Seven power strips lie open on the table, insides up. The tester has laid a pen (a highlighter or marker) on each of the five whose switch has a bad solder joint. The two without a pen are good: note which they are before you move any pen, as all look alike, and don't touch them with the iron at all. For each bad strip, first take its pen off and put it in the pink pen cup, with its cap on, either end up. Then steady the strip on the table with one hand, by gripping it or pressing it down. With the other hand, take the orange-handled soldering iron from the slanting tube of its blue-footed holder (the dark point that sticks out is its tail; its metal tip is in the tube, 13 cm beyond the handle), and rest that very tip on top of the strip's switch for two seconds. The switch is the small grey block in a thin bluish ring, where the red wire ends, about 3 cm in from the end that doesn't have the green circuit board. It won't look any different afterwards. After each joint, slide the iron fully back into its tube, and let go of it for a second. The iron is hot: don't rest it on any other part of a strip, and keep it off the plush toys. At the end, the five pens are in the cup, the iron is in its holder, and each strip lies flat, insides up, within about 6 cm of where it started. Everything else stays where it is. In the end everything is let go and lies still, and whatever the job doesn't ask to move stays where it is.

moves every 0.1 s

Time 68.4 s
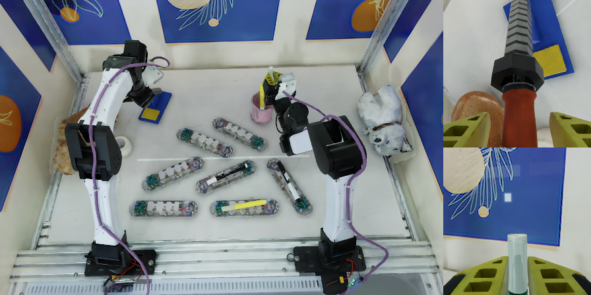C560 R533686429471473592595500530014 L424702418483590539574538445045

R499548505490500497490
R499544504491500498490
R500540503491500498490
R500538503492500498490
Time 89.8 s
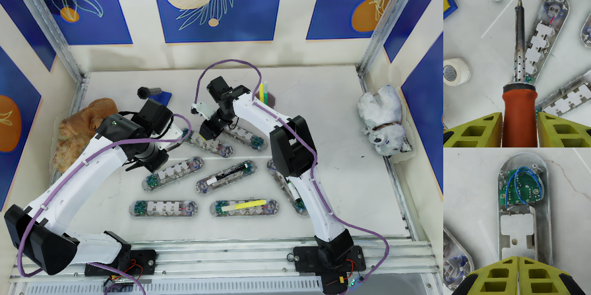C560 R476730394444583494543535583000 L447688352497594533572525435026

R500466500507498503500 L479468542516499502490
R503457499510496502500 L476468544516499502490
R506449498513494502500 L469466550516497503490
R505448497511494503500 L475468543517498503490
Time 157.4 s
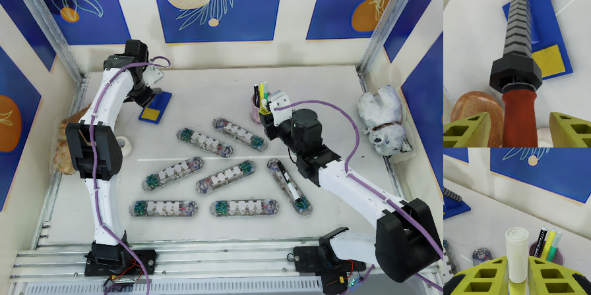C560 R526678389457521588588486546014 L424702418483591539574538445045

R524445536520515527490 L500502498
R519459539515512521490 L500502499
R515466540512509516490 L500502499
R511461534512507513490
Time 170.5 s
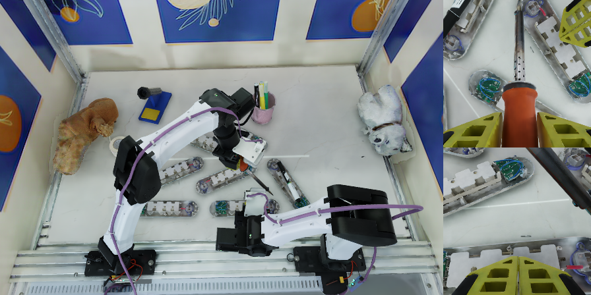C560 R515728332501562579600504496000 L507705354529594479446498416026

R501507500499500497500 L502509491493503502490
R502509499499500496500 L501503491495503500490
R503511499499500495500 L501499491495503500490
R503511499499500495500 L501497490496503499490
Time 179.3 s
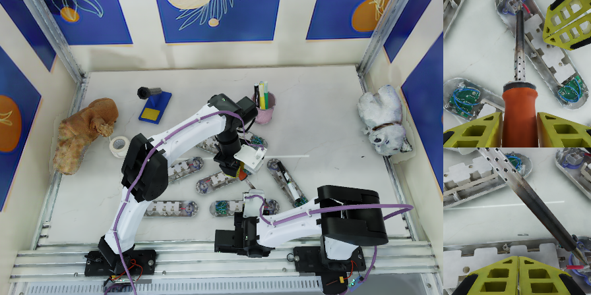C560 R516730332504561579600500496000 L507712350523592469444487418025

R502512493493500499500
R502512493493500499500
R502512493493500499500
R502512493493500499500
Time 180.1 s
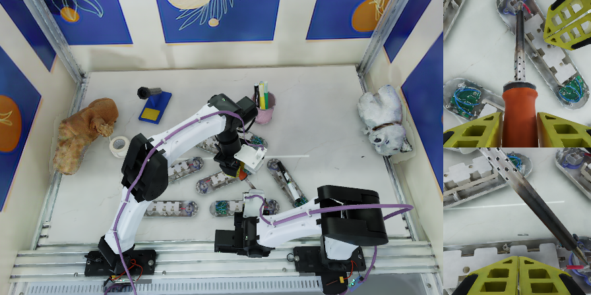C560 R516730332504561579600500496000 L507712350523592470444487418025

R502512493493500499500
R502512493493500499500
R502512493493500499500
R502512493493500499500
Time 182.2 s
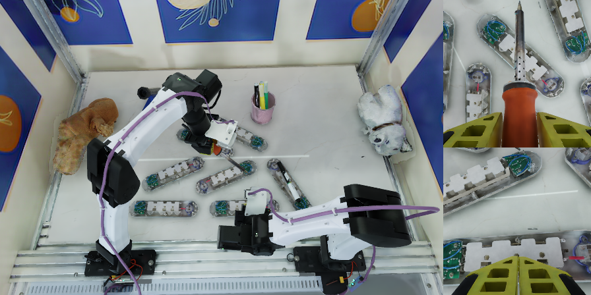C560 R514724329494567574600508500007 L486694363528596491464502407025

R490471499491484502540 L470475510509480499490
R498471509487483501527 L463475510509477499490
R509476520484483499500 L459473512511475499490
R521486524483482494500 L460472513512474499490
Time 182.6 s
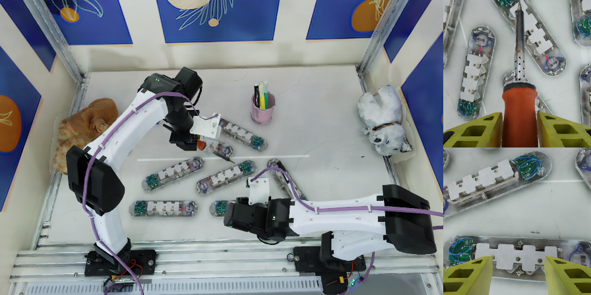C560 R514719331486575564599512508040 L475693365525597500483505402025

R525493521482479492500 L461473514512474500490
R526495518482478491500 L462474516512474500490
R526494519482478492500 L461475516512474500490
R524490521483478494500 L460476515512474500490
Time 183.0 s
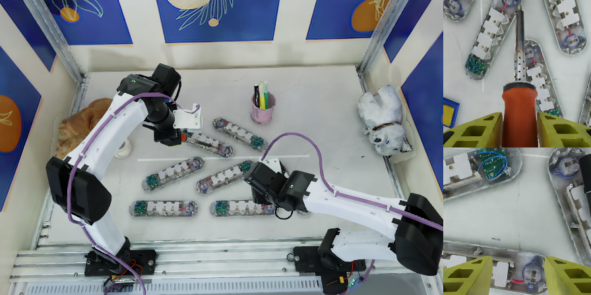C560 R528719341490590543599503516040 L460689369519597515511513401025

R523488522483479495500 L460475514513474500490
R522491522483479494500 L460474515513474501490
R522494521482479493500 L460474517514474501490
R523495523483482494500 L460474517514474501490
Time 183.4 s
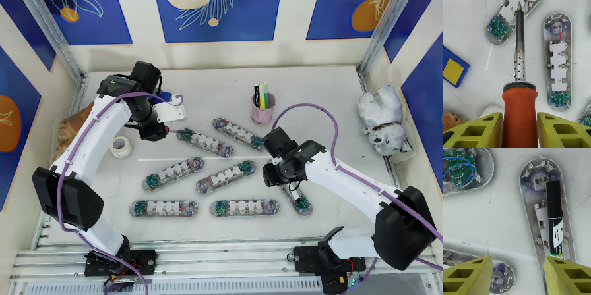C560 R537718350493597524596500526040 L447686374510596525535521409025

R523494527485486496500 L460475515514474501490
R516495518490489498500 L472476511512481500490
R510505515490493498500 L472475512513481500490
R507514513490496498500 L469475514513480501490
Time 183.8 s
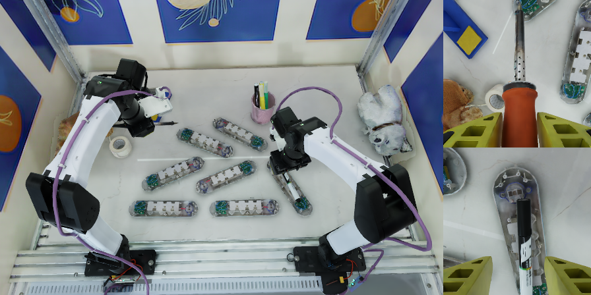C560 R543719357497599510595499532040 L436684377501595532552527419025

R503512512492498499500 L462473516515476501490
R503504509497499500500 L458472516516474502490
R501494505 L459470517516474502490
R500491505502498503500 L462470516516477502490
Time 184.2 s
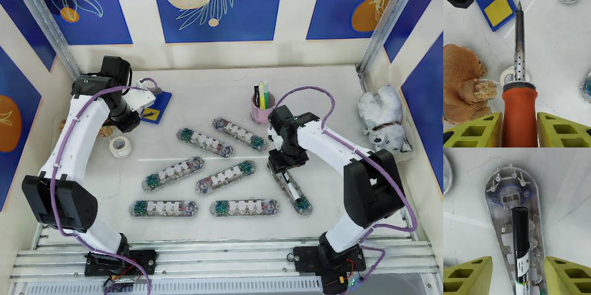C560 R543723359500600504595499532040 L423683380489593536568533435025

R500492505502498503500 L473472513514483502490
R500492504502498503500 L483476519512488501490
R500493504502498502500 L491479523511492500490
R500494502 L493482526509494500490
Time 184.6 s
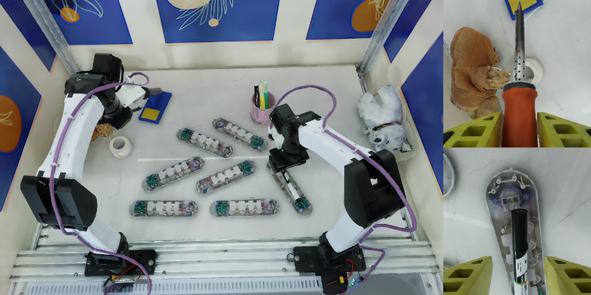C560 R543723359498600504594500533040 L418681383483591537574537444025

R499495502 L495486524508495500490
R500496501 L497488522507497500490
R500496501 L499486520507498500490
R500497501 L500484520508498500490
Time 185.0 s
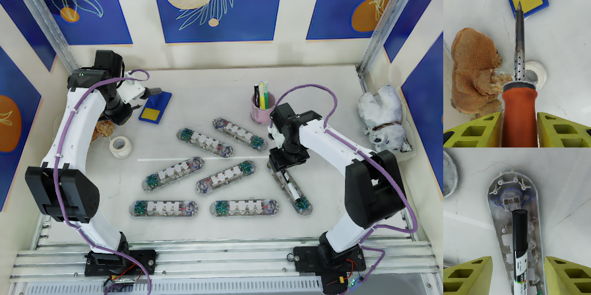C560 R543722360498600505594501534040 L417683386482592536575536445025

L501485520508498500490
L501486519507498500490
L502486520507498500490
L502485518508499500490
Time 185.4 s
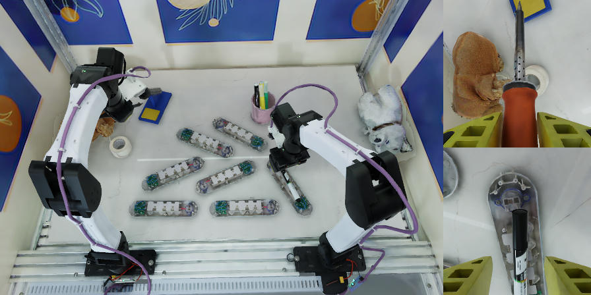C560 R543722360498600505594501534040 L417684389482592535575536445025

L501484514508499500490
L501483512508499500490
L501483511508499500490
L501483511508499500490
L501483511508499500490
L501484510507499500490
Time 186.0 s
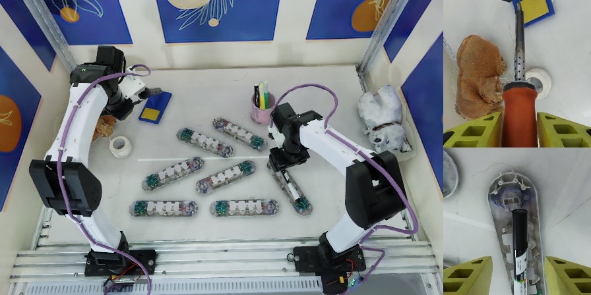C560 R543722360498600505594501534040 L417683391482591538576538446025

L501488507505499500490
L501493504503499500490
L500498501
hold
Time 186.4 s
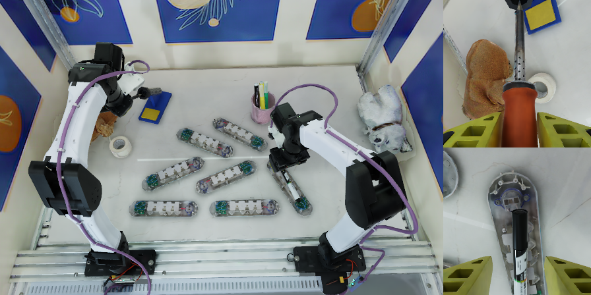C560 R543722360498600505594501534040 L417680392481589541576540449025

hold
R501507499497500499500 L501503500
R501514498495499498500 L501505501498500500490
R502523496491499496500 L502509506
R503532494488499495500 L503512510497501500490
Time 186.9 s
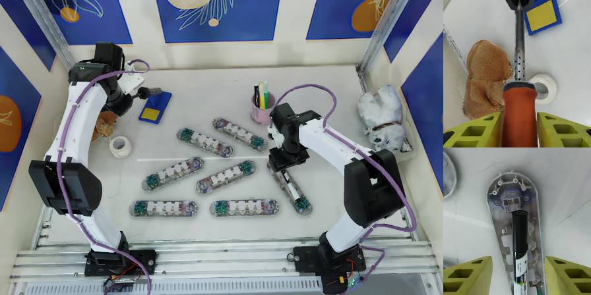C560 R543724360499600502594500534040 L417681393481589541577540449025

R503528494489499495500 L504514512496501500490
R503519495493499497500 L504512513497501500490
R502510497496499498500 L504508508
R502509497497499498500 L504505503
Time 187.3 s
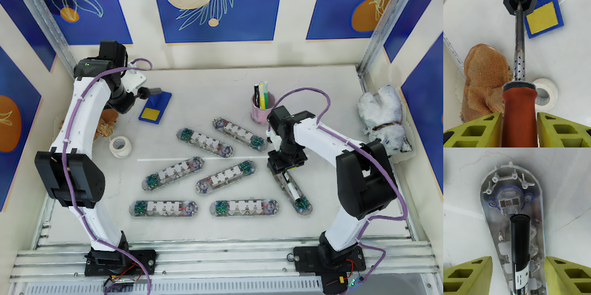C560 R544727359501600497594500534040 L417684397481590539576539448025

R502509498497499498500 L503503501
R502509497497499498500 L503503501
R502508498497499499483 L504505504
R502506498497499499483 L505508507498502500490
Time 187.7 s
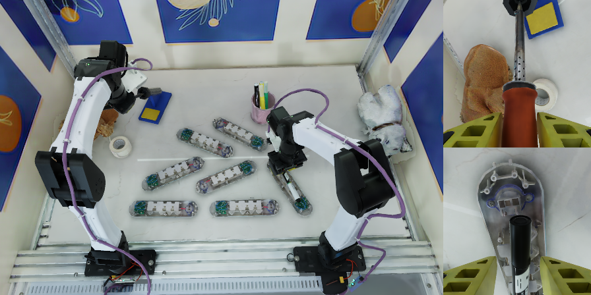C560 R544729359502600495594500534029 L417684397481590539576538448025

R502506498497499499490 L506514514497502500490
R502507498497500499500 L507518519496502500490
R501505498 L509523524496502500490
R501503499 L511525526496503500490
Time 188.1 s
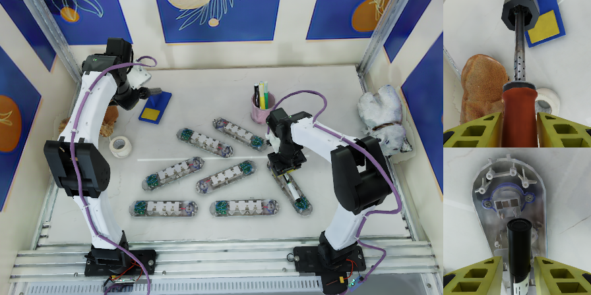C560 R544731358503600493594500535024 L419689404481591537576537446025

L511526526496503500490
L510524524497502500490
L508519516497502500490
L507516513498502500490
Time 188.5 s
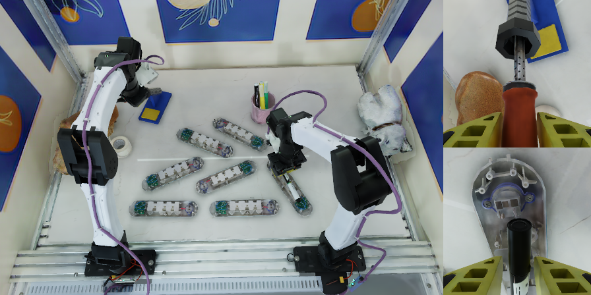C560 R544731358503600493594500535024 L421695411482592536575536445025

L506513511
L506514511
L506514510
R500501499500500500484 L505513508497502500490
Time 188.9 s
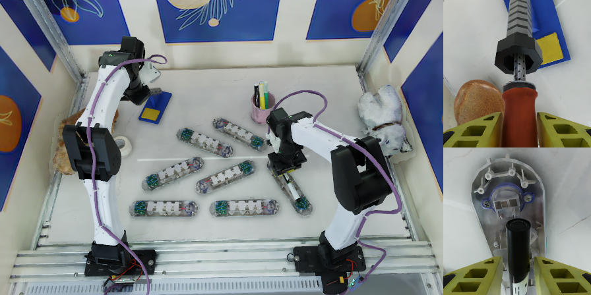C560 R544731358503600493594500534020 L423698415482592536575536444025

R500501499500500500484 L505511507
R500501499500500500493 L504511506
R500501499500500499494 L505511504497502500490
R500501499500500499494 L505511504497502500490
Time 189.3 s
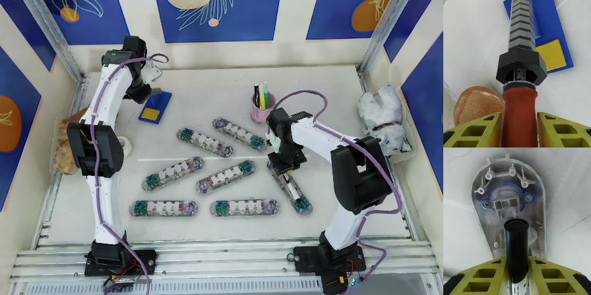C560 R544731358502600493594500534014 L423700418482592536574536444025

R500501499500500500494 L505509502
L504507500
L504506498
L503505498
L503505498
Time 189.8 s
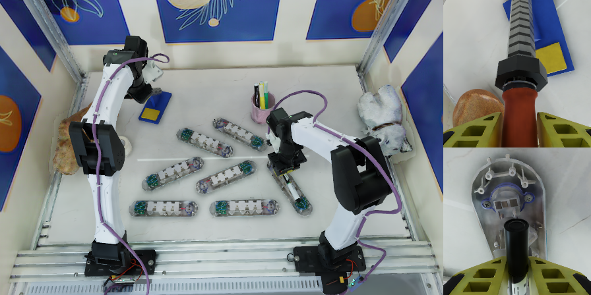C560 R544731358502600493594500534014 L423701419482592535574536444025

L503505498
L503504497
L502504497
L502504497
L502504497
L502504497
L502504497
L501504497
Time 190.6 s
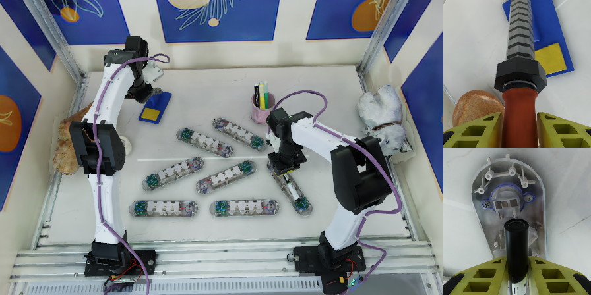C560 R544731358502600493594500534014 L424701419482592535574536443025

L501503497
L501503497
L501503498
L501503498
L501503498
L501503498
L501503498
L501503498
L501503498
L501503498
L501502498
L501502498
L501503498
R499491502503500501490 L501502498499500500521
R499482504507500502490 L501502498499500500521
R497468509513500505490 L500502499499500500519
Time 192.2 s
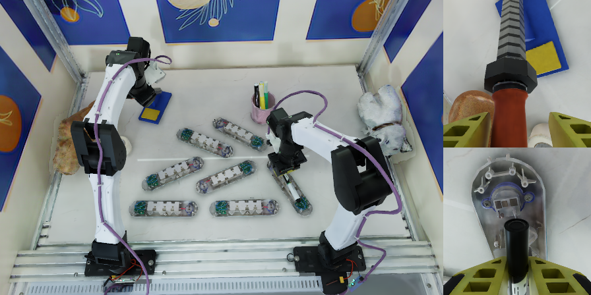C560 R544730358502600493594500534014 L425702418483593533573535441044

R495455514519500508490 L496499502
R495458515518500507490 L492496503502498500500
R494457518520500508504 L493495504503498500500
R493458520522500508500 L495495504503498500500
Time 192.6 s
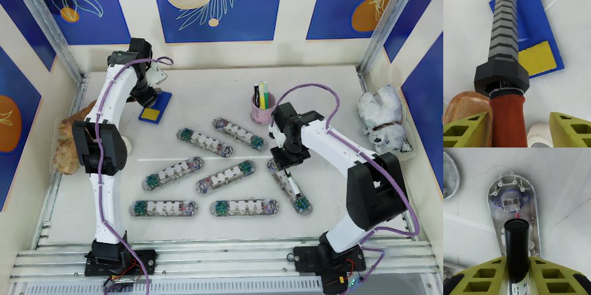C560 R543720360496600508594501534014 L426703417483593532573534440045

R492454525526500510490 L495493508505498500500
R491449529530501511490 L497491512507498500500
R491451533531501511490 L497491512507499500500
R491454534531501511490 L498492510507499499500
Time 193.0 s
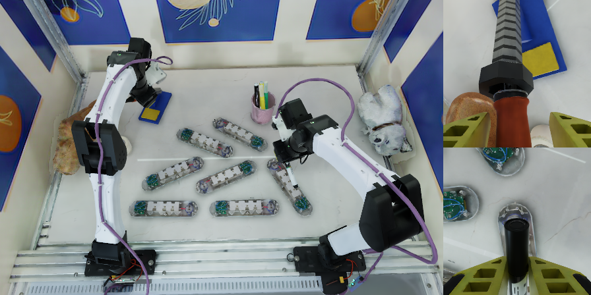C560 R541710365487595530594502535014 L426703418483593533573535441045

R492453536532501511490 L497493508506499499500
R492450537533502511490 L497492506506499499500
R493446539535502511490 L497487506507499499500
R493443540536502511504 L498485506508499499500
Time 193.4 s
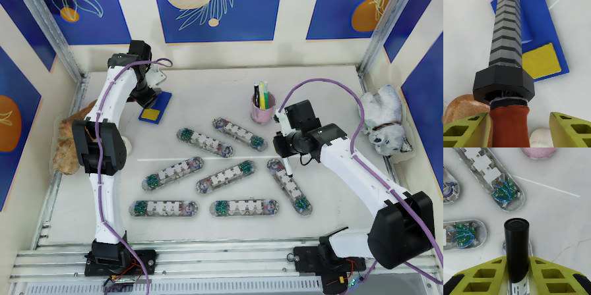C560 R539704371480586547594503535014 L425705419483593533573535441045

R495440539537503511500 L498483504508499499500
R495436538538503511490 L498482502507499499500
R496434538539503512490 L497483500506499499500
R496431538540503512490 L497484499506499500500
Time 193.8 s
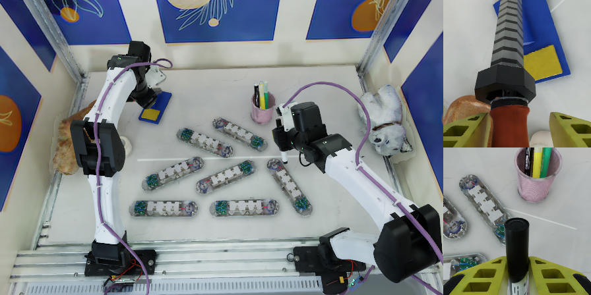C560 R537695379473568568594502534014 L425705419483592535573536442045

R497428536540503512490 L497486498505499500500
R497424533540503513490 L498489497504499500500
R499430526534503511490 L498490499503499500500
R500429525535503511490 L498491500503499500500
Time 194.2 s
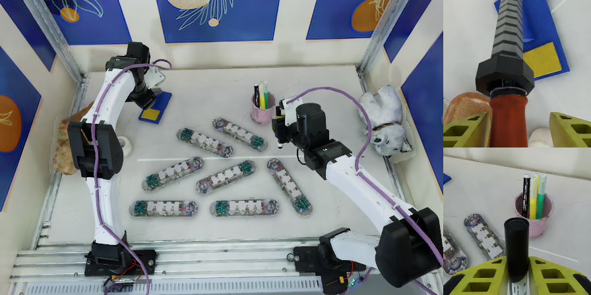C560 R536687386469549582594503534014 L424704417483592536573536443045

R500428524536503511490 L498491501
R501424523539504512490 L498491501
R502419521540504513490 L498491501
R503428517534504511490 L498491501
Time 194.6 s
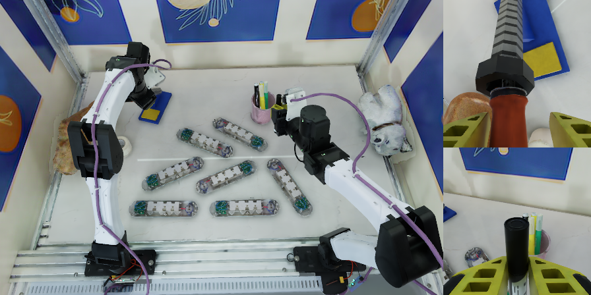C560 R535678391467526591594502534014 L424704417483592536574536443045

R502436519532504510490 L499491501
R501444522530503510490 L499492501
R500463529523503507490 L500494501
R499475532517503505490 L500497501
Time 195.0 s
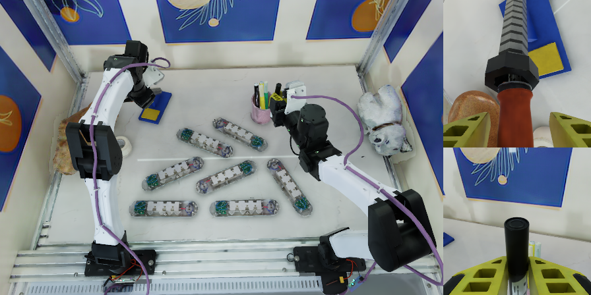C560 R534675398468512594595503532014 L424702417483591538574537444045

R496481532512502503490
R494476534511502503490
R493466534513502503490
R494460533514501504490
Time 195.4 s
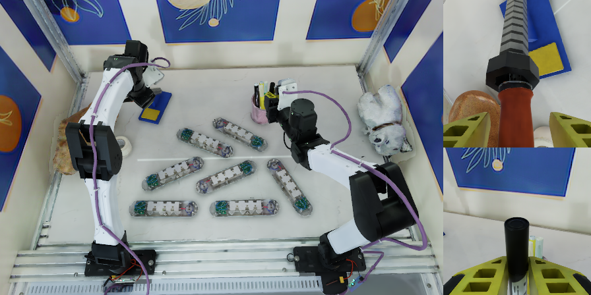C560 R532683406468517593595502532014 L424702417483591538574537444045

R497458524514501504490
R499460521514501504490
R498460519514501503490
R497461520513501503504
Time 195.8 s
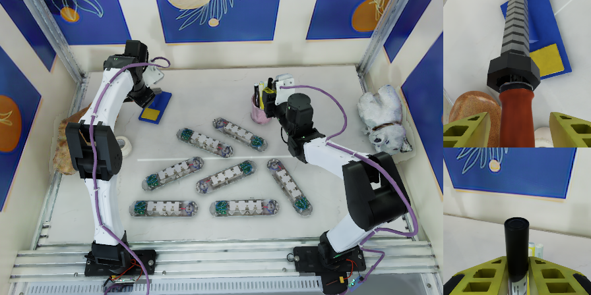C560 R531684411469517594595502531014 L424702418483591538574537444045

R498461519513501503490
R498460518513501503495
R499461517513501503495
R499462517512501503495
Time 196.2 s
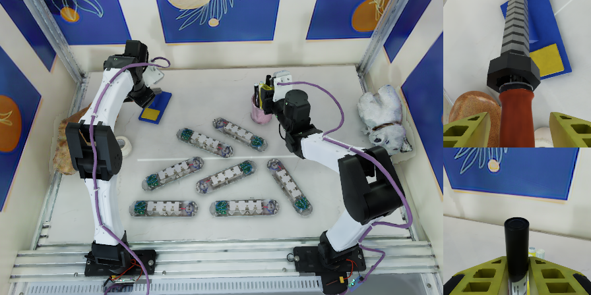C560 R529685415469517594595502531014 L424702418483591538574537444045

R499463517512501503490
R499462515512501503490
R500463511512501503490
R501463509512501503490
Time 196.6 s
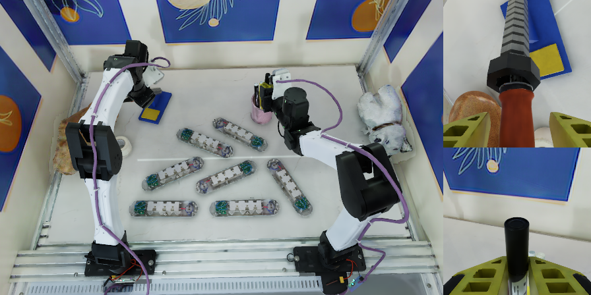C560 R529685417469517594595502531014 L424702418483591538574537444045

R501462508512501503490
R501462508512501503490
R501462508512501503490
R501465507511501503490
R500474505509501503490
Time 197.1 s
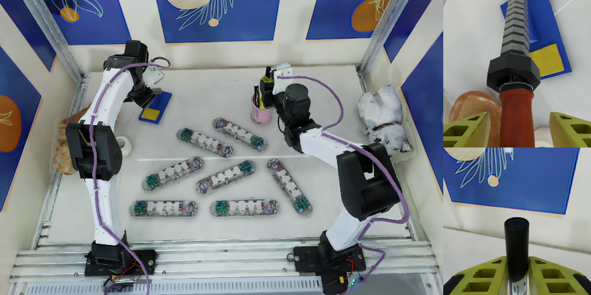C560 R529678418470510595595502530014 L424702418483591538574537444045

R500485502505500502490
R500494500
R500498500501500500504
hold
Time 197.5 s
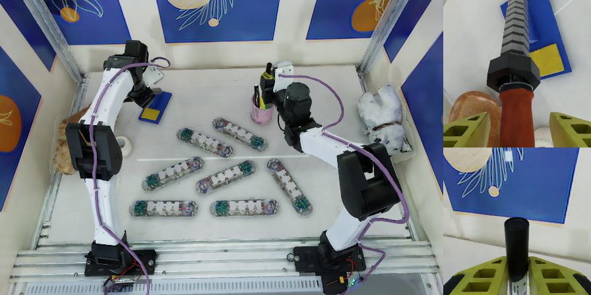C560 R529676419470506595595502530014 L424702418483591538574537444045

R500500500500500500490
hold
hold
R500502500499500500504
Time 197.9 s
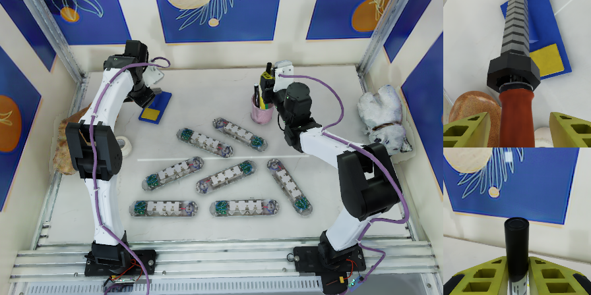C560 R529675419470506595595501530014 L424702418483591538574537444045

hold
R500502500499500500490
R499514501497500499490
R498526503494500498490
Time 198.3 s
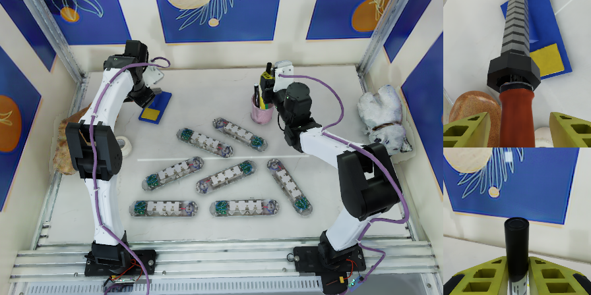C560 R529676419470506595595501530014 L424702418483591538574537444045

R497540505491500497504
R497550505489500496500
R497548504490500496490
R498546502490500497490
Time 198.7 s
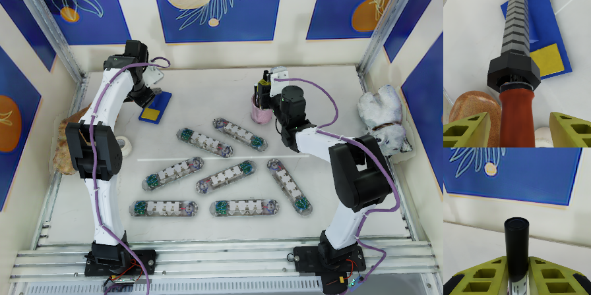C560 R528688421470515594595501530014 L424702418483591538574537444045

R498543501491500497504
R498540501491500497500
R498536500492500497490
R499525499494500498490
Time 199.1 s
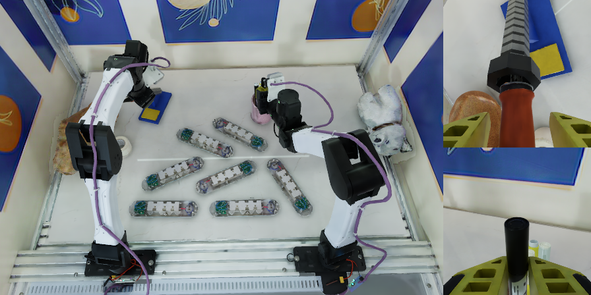C560 R528697422470522593595501530014 L424702418483591538574537444045

R499521498495500498490
R499520498495500499504
R499523498495500498490
R499523498495500498495
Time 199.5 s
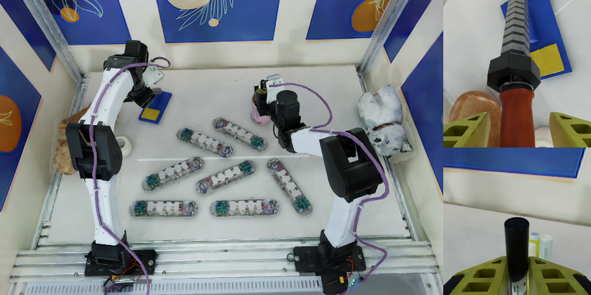C560 R527700422470524592595501530014 L424702418483591538574537444045

R499522498495500498495
R499519497495500499495
R500518497496500499490
R500518497496500499490
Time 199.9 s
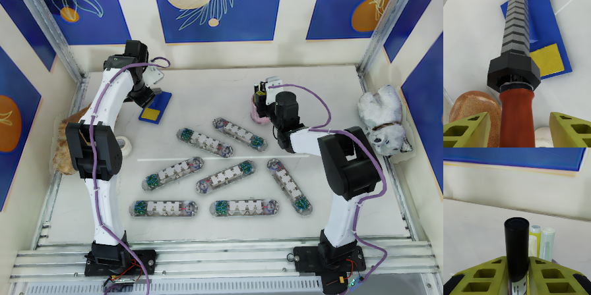C560 R527703423470526592595501530014 L424702418483591538574537444045

R499517497496500499490
R500515497496500499490
R500512497497500499514 L500501500500500500460
R500511497497500499514 L501501500500500500460
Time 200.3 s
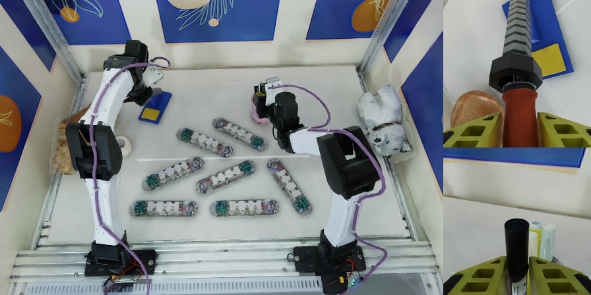C560 R527704423471527592595501530021 L424702418482590539574538445026

R500511497497500499511 L501501499500500499475
R500511497497500499500 L501501499499500499475
R500511497497500499500 L501501499499500499475
R500510497 L502501499
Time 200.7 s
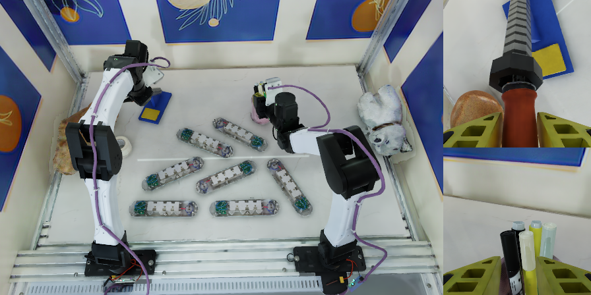C560 R527704423471527592595501530027 L424702418482590539574538445026

R500509497 L502501499
R500508497
R501507497
R501507497
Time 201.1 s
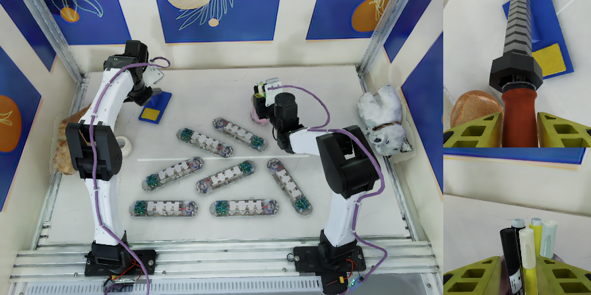C560 R527705422471528591595501530027 L424702418482590539574538445026

R501505498
R501504499
R501503499
R501502500
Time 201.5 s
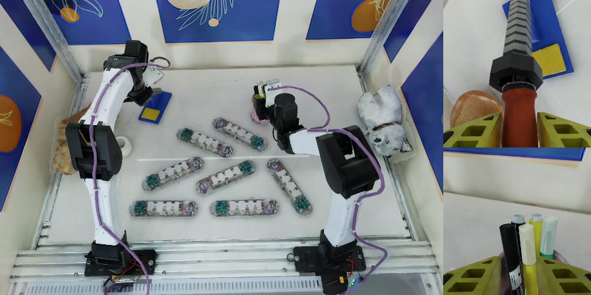C560 R528706422471529591595501530027 L424702418482590539574538445026

hold
hold
hold
hold
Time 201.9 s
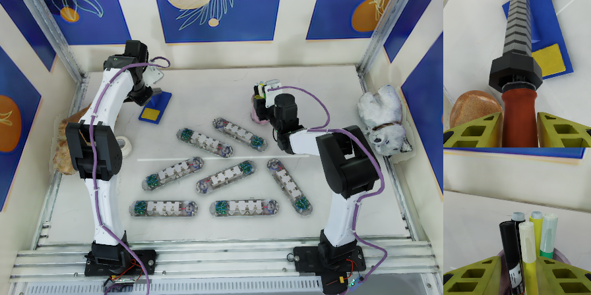C560 R528707422471530591595501530027 L424702418483591539574538445026

hold
hold
hold
R500490500502500501500
